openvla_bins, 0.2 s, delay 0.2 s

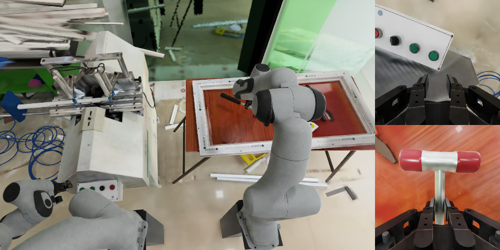R 370 -118 1350, 2 49 87, -51 75 -41, 15. L -615 318 1117, 7 23 97, -89 45 -4, 30. Camera 1231, -2 -49 -87

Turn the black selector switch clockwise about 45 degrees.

128 128 128 128 128 128 1 150 132 135 128 127 132 88
